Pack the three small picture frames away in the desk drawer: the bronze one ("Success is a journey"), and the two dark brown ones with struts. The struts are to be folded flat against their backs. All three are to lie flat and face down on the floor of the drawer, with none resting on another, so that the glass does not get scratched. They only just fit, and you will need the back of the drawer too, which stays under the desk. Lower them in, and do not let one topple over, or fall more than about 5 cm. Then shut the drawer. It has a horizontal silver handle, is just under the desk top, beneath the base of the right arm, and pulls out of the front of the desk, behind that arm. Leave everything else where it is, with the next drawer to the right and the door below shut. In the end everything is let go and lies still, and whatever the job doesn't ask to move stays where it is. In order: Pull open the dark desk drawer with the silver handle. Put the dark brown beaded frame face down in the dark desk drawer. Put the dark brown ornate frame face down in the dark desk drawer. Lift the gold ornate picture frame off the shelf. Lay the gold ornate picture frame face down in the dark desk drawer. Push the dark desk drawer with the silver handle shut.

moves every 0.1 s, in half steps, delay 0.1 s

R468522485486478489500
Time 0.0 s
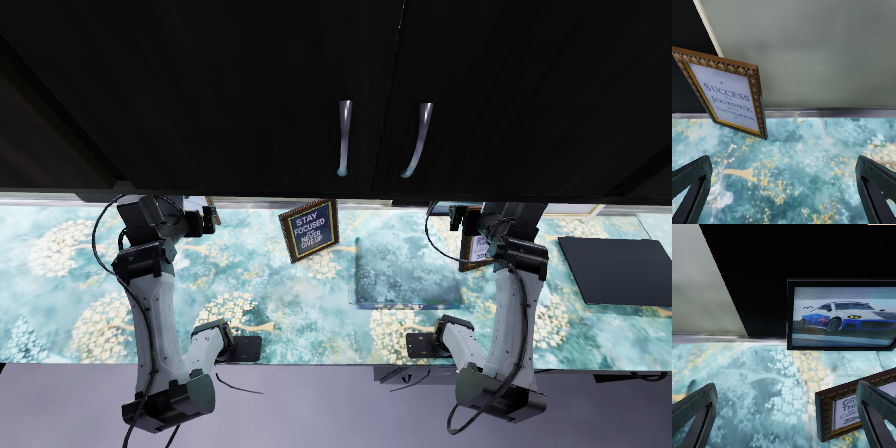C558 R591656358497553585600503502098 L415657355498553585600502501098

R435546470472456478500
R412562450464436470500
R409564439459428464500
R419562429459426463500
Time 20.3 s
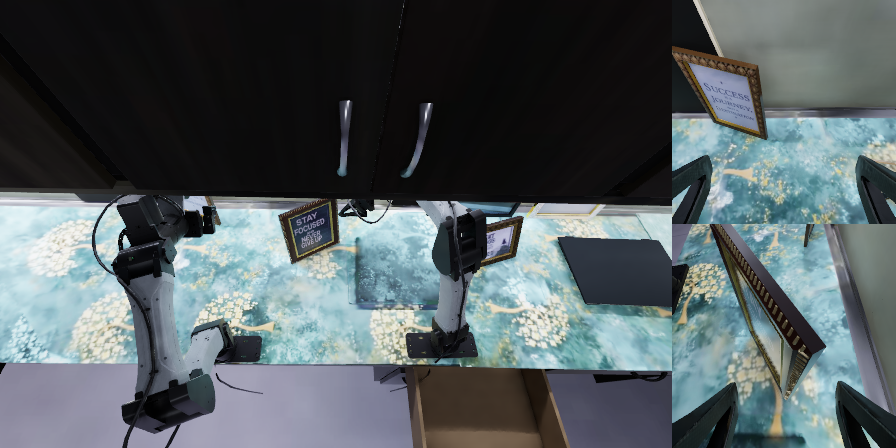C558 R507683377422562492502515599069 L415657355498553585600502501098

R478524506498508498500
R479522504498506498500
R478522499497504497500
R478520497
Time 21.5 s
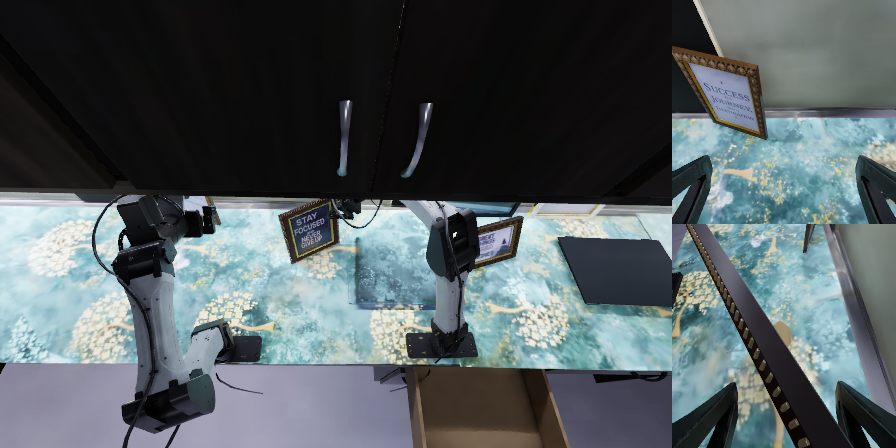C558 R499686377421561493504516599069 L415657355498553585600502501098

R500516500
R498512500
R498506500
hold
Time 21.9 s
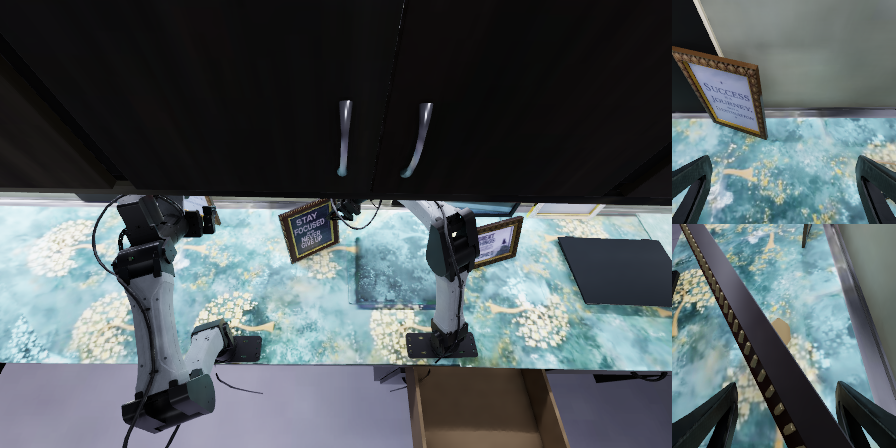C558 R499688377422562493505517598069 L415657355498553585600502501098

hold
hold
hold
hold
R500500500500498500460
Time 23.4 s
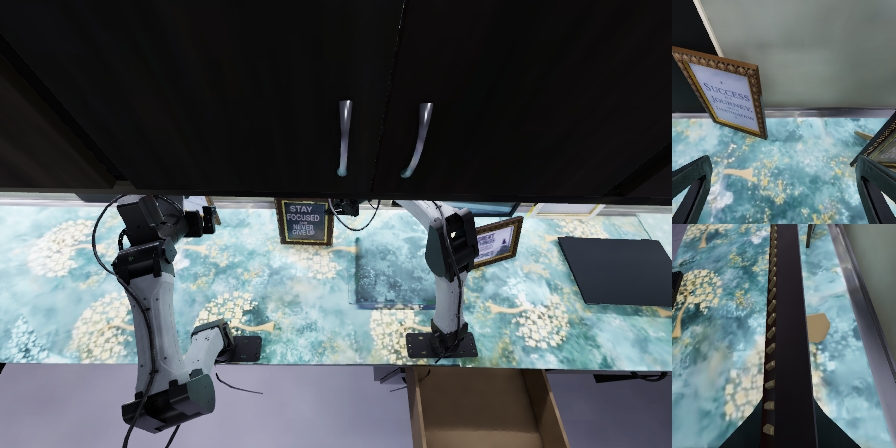C558 R498688376422562492504518598014 L415657355498553585600502501098

R498418469544494503490
R493418464570490509490
R482420461590484517490
R473428464605480525490 L533512528484510499477
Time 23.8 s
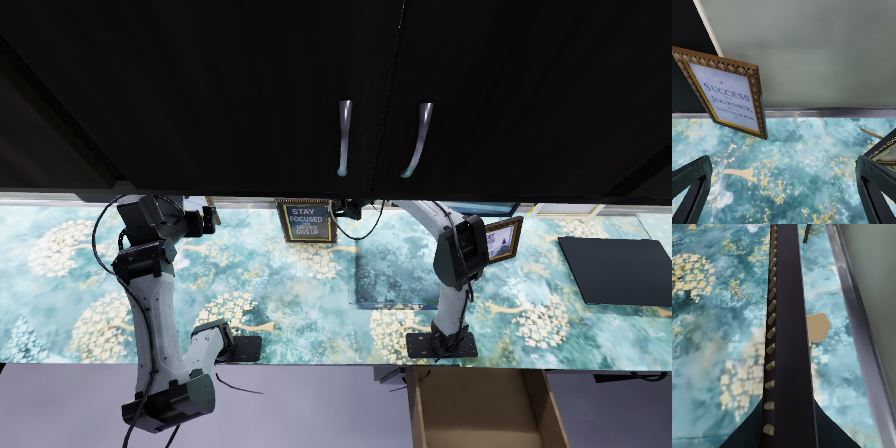C558 R500686372425566499504507600014 L415657355498553585600502501098

R467430472615480529490 L566524555468520495477
R467440474618480532490 L597532570458526497464
R467444474620480532490 L598544568453522502475
R473452465618482533490 L601552546453516508464
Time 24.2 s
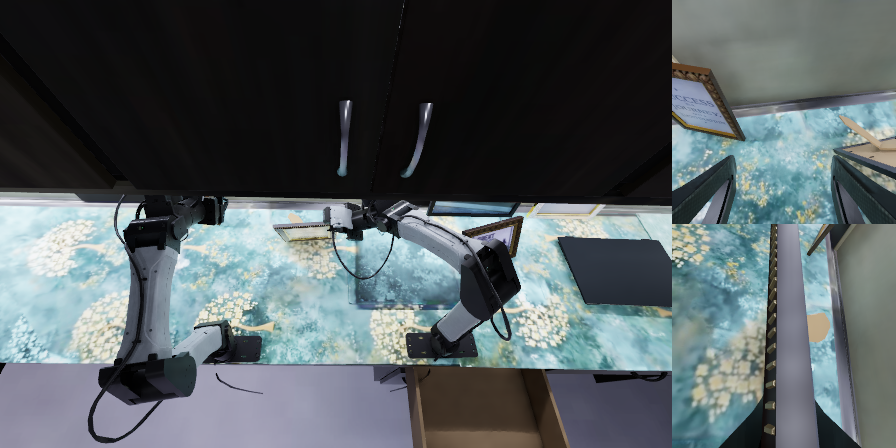C558 R500690360423561519492462592014 L428661364511566575599499486059

R478454458615484535490 L600540532458516514476
R495486436596482529490 L602542522461514518467
R509512418579482523490 L601548516462514523478
R502490441555486520490 L605554506468516524482
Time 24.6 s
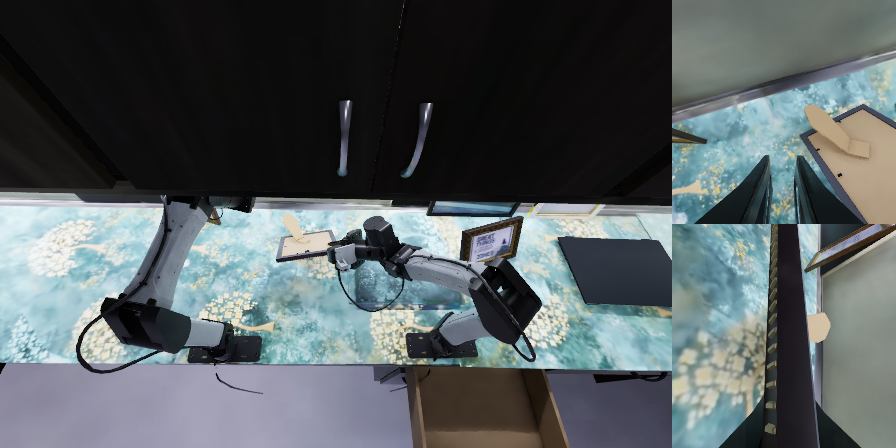C558 R501699351418548532487430570014 L446667371517579559596500472019

R493468468535490518490 L606552502472516525494
R483454492519494514490 L592556499478512524500
R484452497515494516490 L578560498483510523500
R484452497513494515490 L533578489486502519500
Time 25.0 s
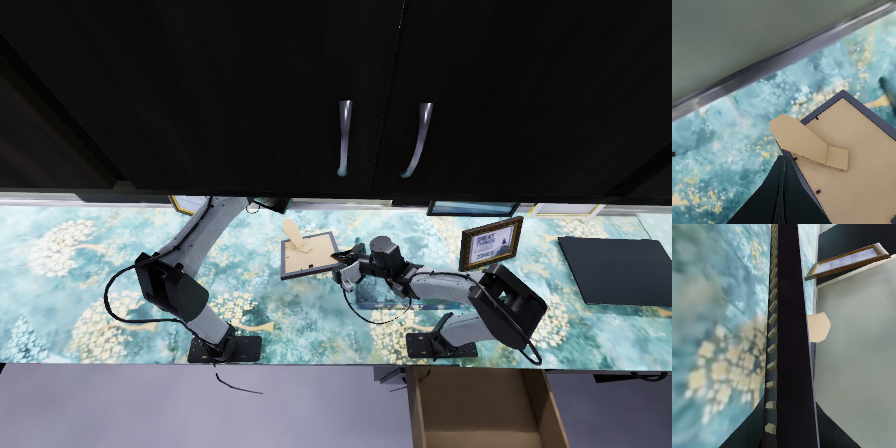C558 R503704344416540536485418556014 L467676373515589543590505458000

R484452497513494515490 L501590486488496516500
R484452497513496517490 L486566491494494511500
R486454497511496515490 L487532501501494506500
R487454501511496515490 L497496512508496500500
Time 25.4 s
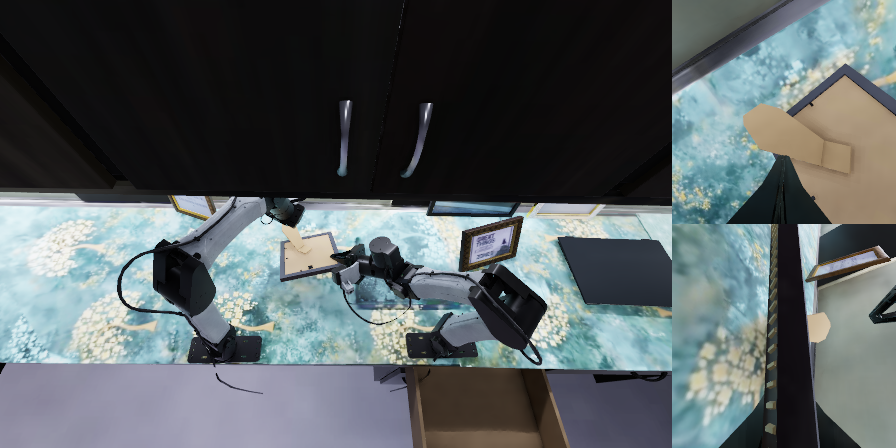C558 R503704343416540535484418555014 L471691369508594534588509454000

R489454506511498515490 L498492510506496499500
R490460506509498514490 L495496503
R493472505506498510490 L494496501
R495482503503498507490 L494496501
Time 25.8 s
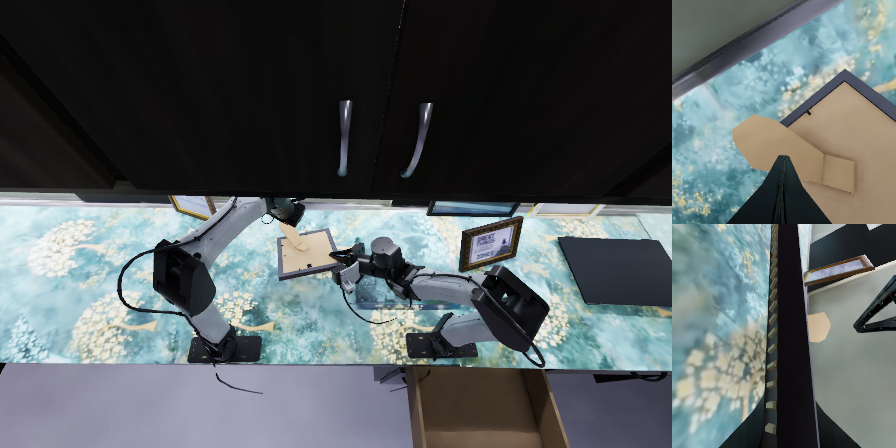C558 R502700343414536536487416552014 L471690371509593536588509454000

R497492503 L494496499
R498496502 L496498499
R498498502 L496498499
hold
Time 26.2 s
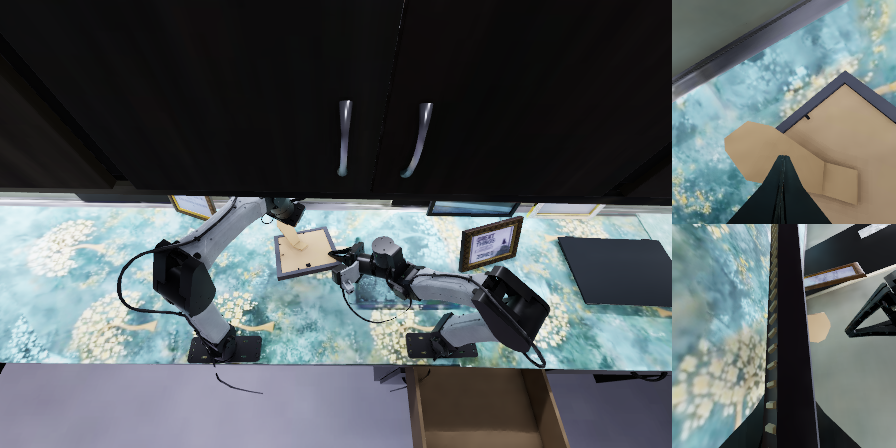C558 R501698343412533535488414550014 L471690371508593536589510455000

R499500504
hold
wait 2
L484522499500494500500
L468544497500490500500
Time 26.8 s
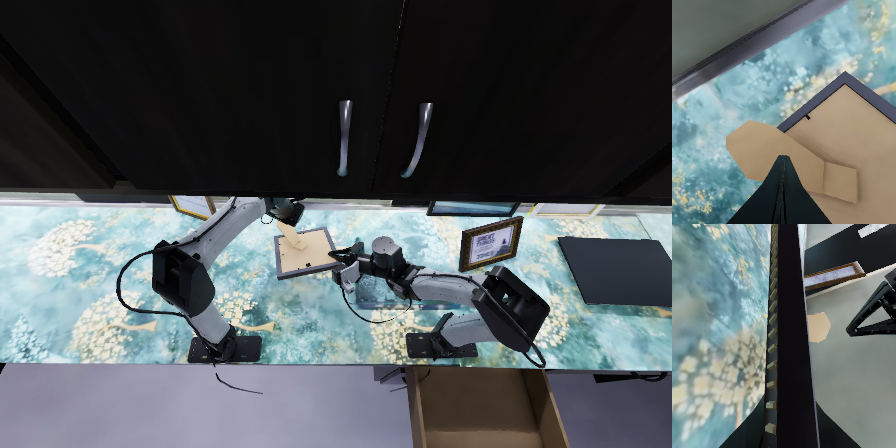C558 R501698343412533535489415551014 L471690371508593537589510455000

L458558495502488500500
L461556502504488499500
L474550509509492496500
L479546510510492494500
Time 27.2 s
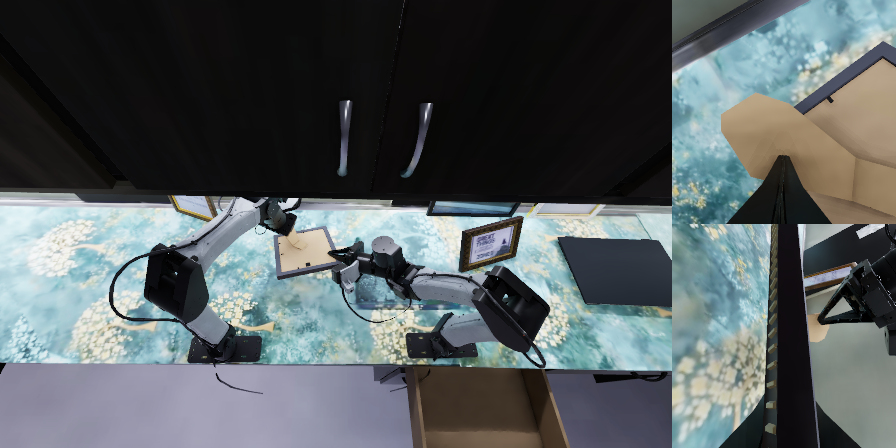C558 R501698343412532535489414550014 L464699368504594534591511460000

L487548505507494495500
L489548502507496497500
L497546497505500497500
L499544494
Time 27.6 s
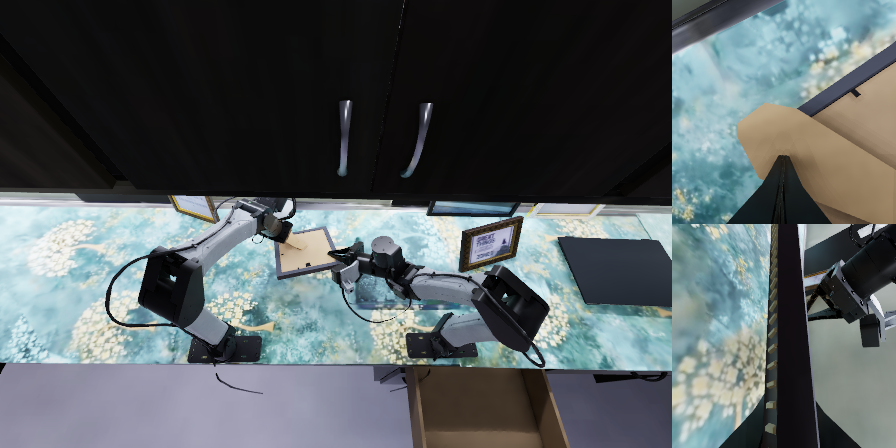C558 R501698343412533535489415551014 L460709366504593537593510464000

L501542488502502498500
L502540480500502500500
R500496502 L503528484
R499490504 L503518488
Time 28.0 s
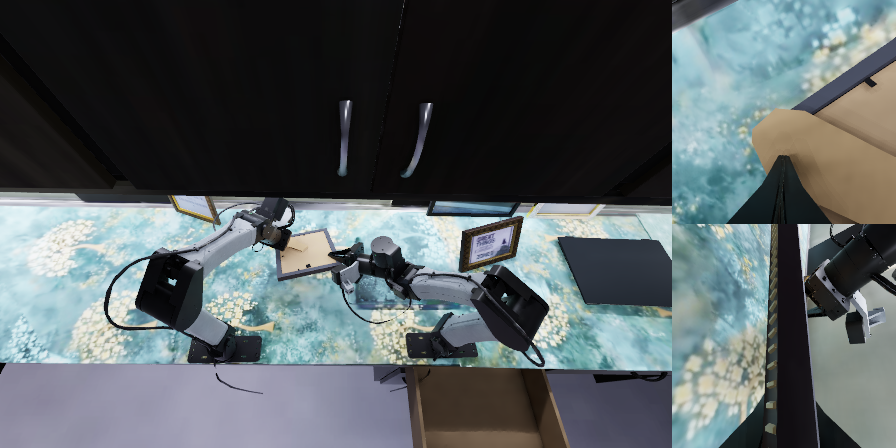C558 R501699342413535534487416552014 L459715365505592538593510464000

R499488504505502503490 L484480497495504503500
R499488504505502503490 L469446503493504503500
R499488504 L445428509493506503500
R501494504 L430422512494510501500
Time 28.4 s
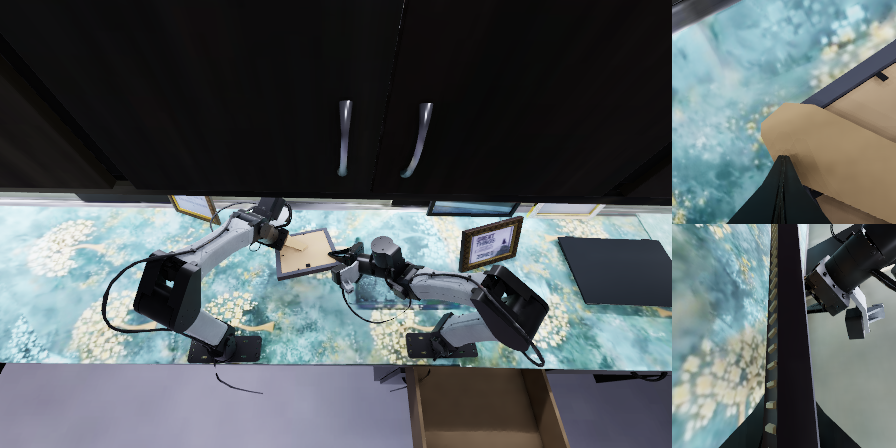C558 R501698343412533535488415551014 L455712366503592539593511466000

L423444504492514500500
R502506498 L431466495490518500500
R503506497 L448478495490518500500
R503506497 L462482496492516498500
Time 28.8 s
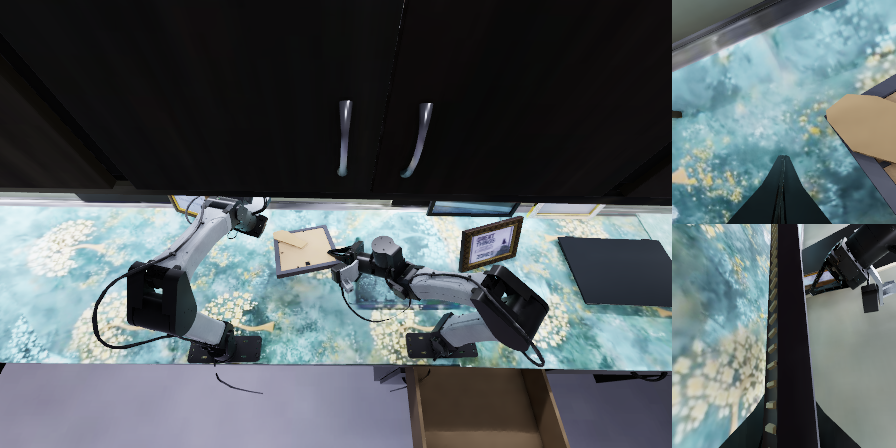C558 R501697343412531536490414550014 L440702369501592539594512467000

R503506497 L473480502497514497500
R503506497 L479482504497512495500
R502506498 L485484505499510496500
R502504498 L490486506499508496500
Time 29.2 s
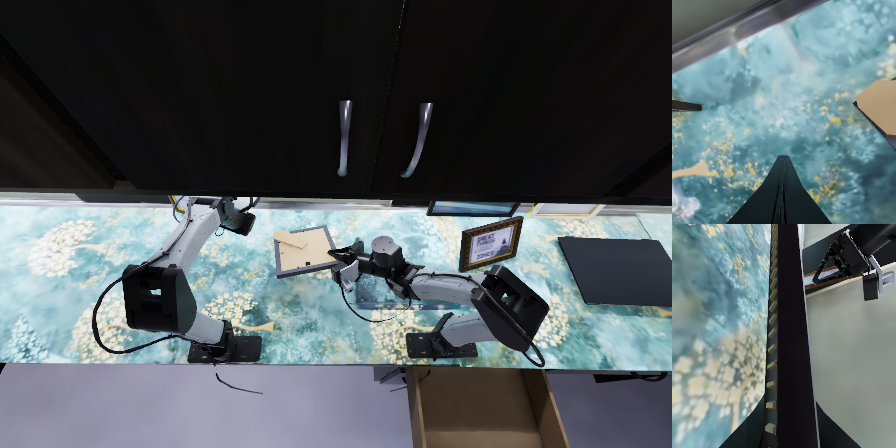C558 R501698343412532536489414550014 L433700369501593537593513466000

R500504498 L495488505499508496500
L497488505499508496500
L495488505499506496500
L495488505499506496500
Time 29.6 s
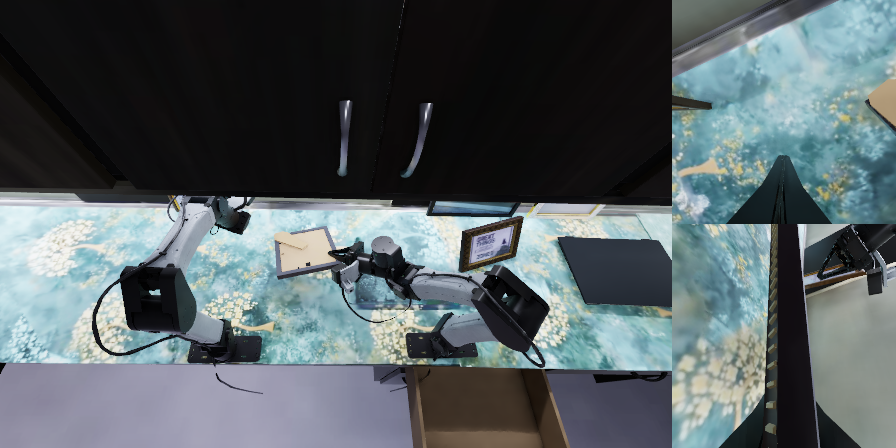C558 R501698343413533536489415551014 L430699369501593537593513466000

L497490505499506494500
L503492505499506494500
L509494504499508494500
L513494505499508496500
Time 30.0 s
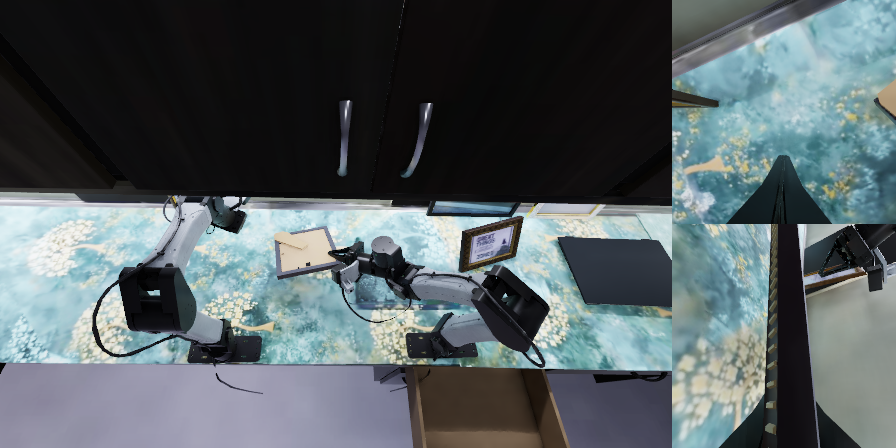C558 R501698343413533536489414551014 L428699370501593538593513466000

L513494505499508496500
L511494504499506496500
L511494504497506495500
L511496504497506495500
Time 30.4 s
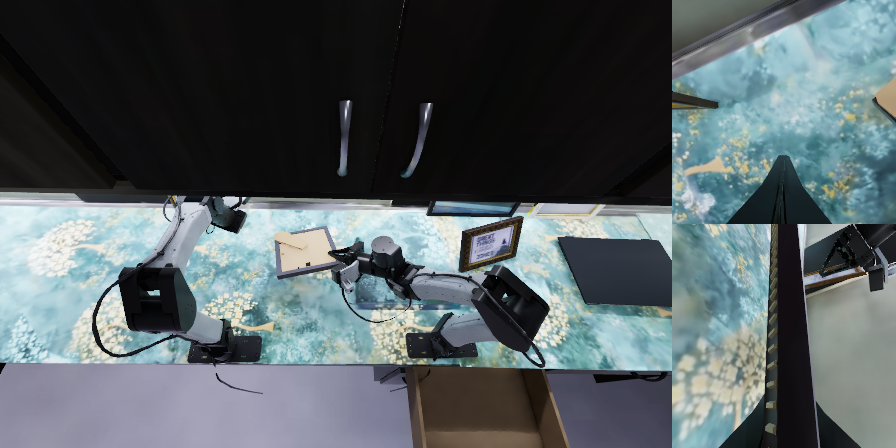C558 R501698343413533536489414551014 L428698370502592538593512465000

L508502502497504497500
L507510497
L503510497
L502506498
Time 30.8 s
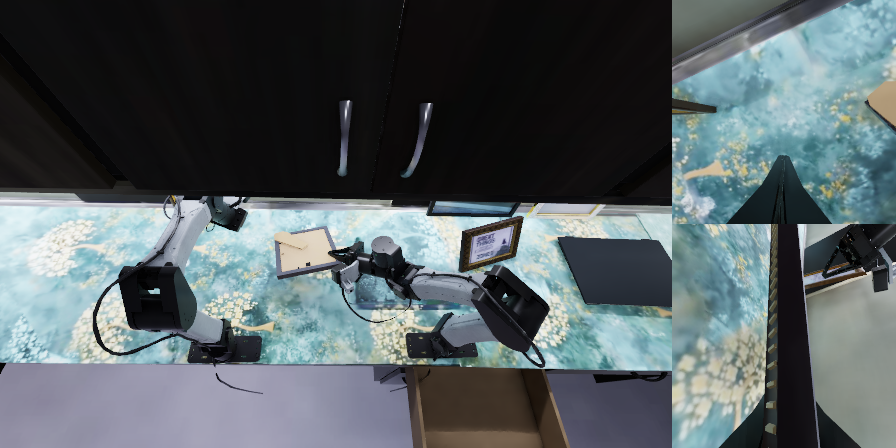C558 R501698343413533536489414551014 L429697370504593538593511464000

L500504498
hold
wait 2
R477480495484506490490
R453462490469512481490
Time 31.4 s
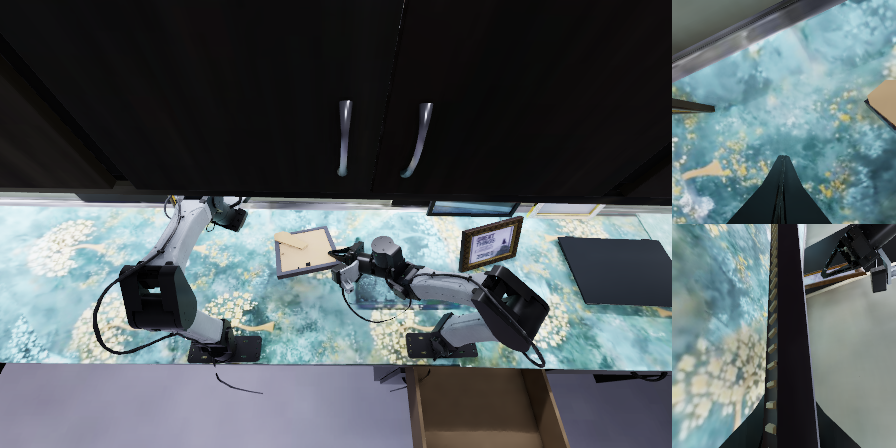C558 R501698343413533536489414551014 L429698370504593537593511464000

R447442470457516472490
R461442453450522467490
R499462430442528455490
R526484416438532446490
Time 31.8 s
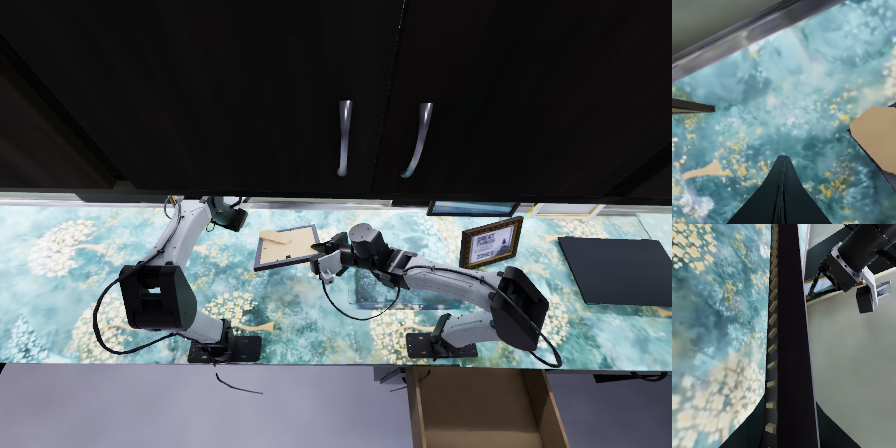C558 R488682339416543534486423562014 L429698370504593537593511464000

R557494396435534439490
R576490383437534439490
R593486371441534442490
R603482365446532445490
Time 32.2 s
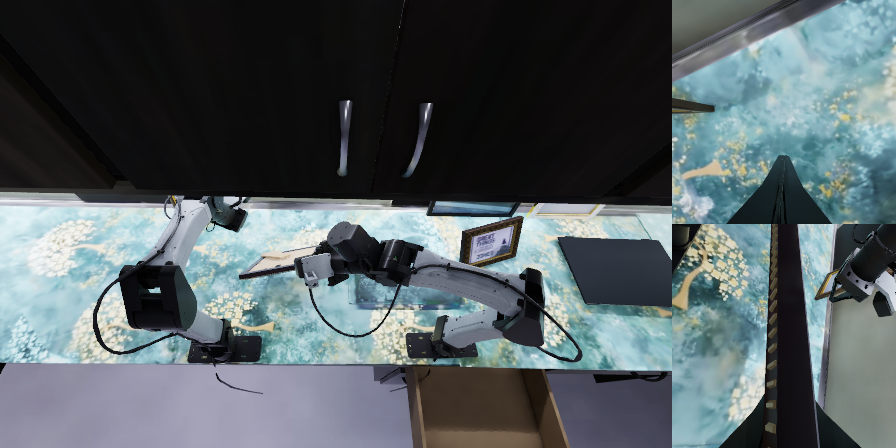C558 R488668323428564528481443580014 L429698370504593537593510463000

R610490358448530448490
R614496359452530449490
R616510361454528449490
R615520363456528450490
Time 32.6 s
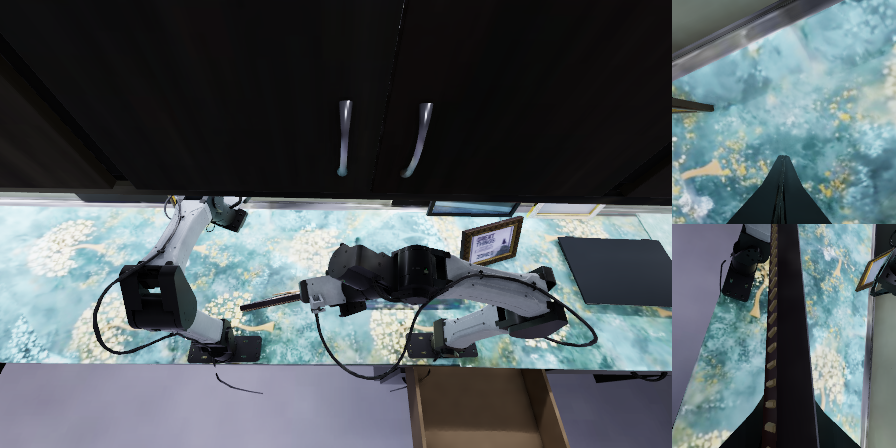C558 R496657301436575515480464591014 L429698370504593537593510463000

R616536368456528448490
R616542369458528446490
R619548374463526445490
R619552374465526443490
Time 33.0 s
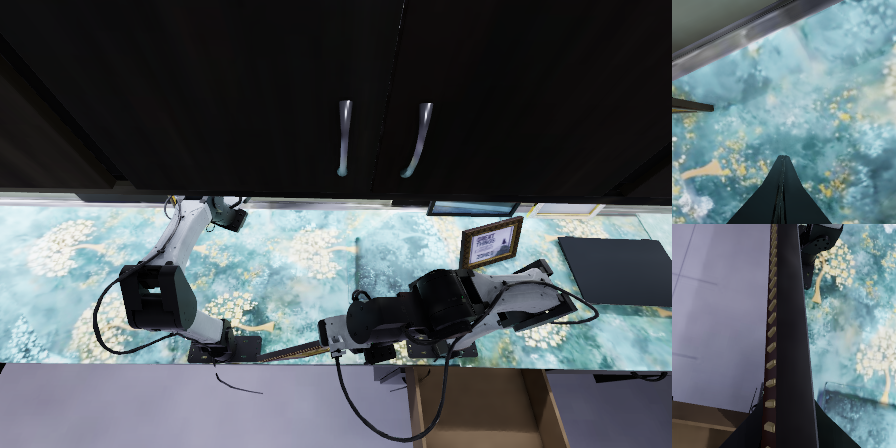C558 R510654272448585496480492598014 L429698370504593537593510463000

R628558380470526440490
R633562385475526437490
R644568400482526433490
R654576412491526428490
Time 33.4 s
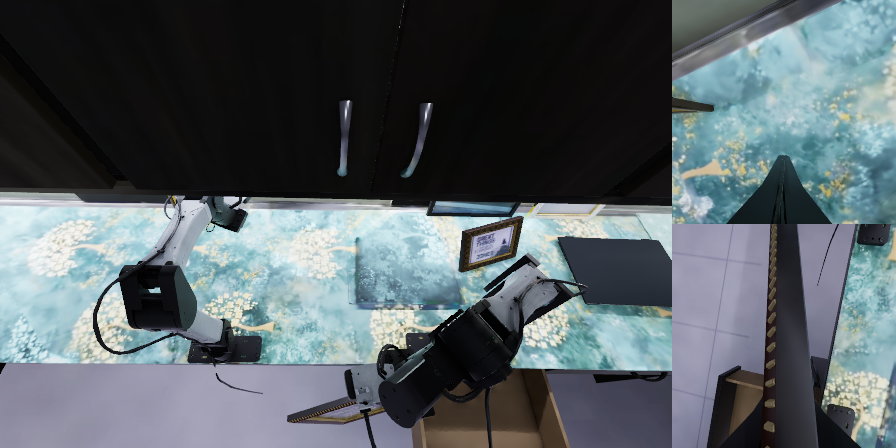C558 R527657249463590478482516597014 L429698370504593537593510463000

R666588433504526423490
R675592450513526421490
R680596471527528420490
R683598486538526420490
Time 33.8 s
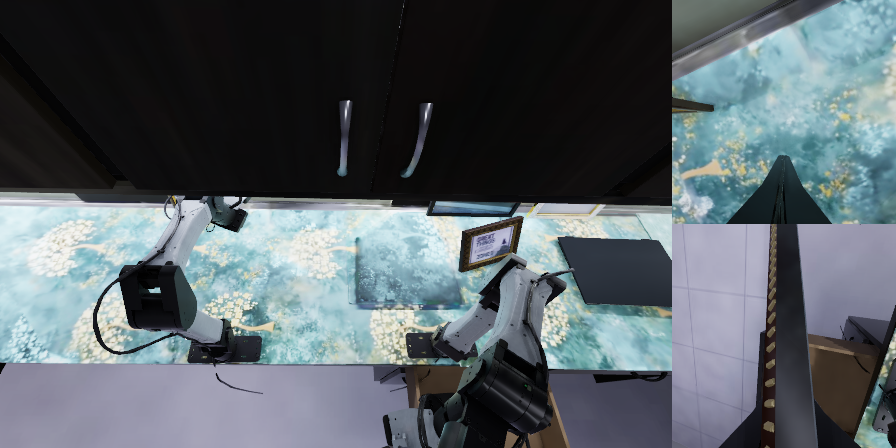C558 R549665232487595470491529595014 L429698370504593537593510463000

R683602505553526423490
R682604521565524424490
R671608535579520429490
R662608547590518433490
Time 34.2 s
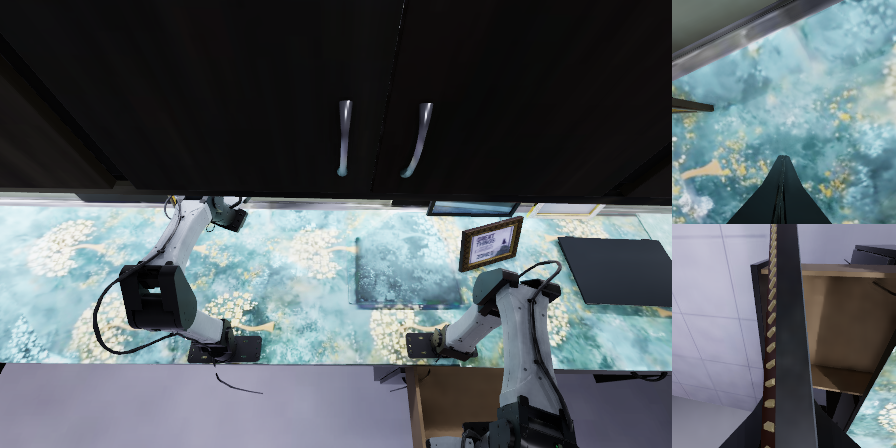C558 R575677224516597482502518598014 L429698370504593537593510463000

R644612553597516439490
R633612559602512442490
R615620564606512445490
R604622567608512445490
